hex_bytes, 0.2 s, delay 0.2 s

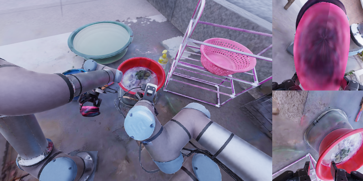R 66 506 232, 19 80 57, -68 -32 66, 46. L -325 662 232, -33 37 -87, -66 -75 -7, 79. Camera 907, 1 86 51, 100 -1 0

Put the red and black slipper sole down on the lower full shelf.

A8597B83860D8287517A68008008008008008008DB
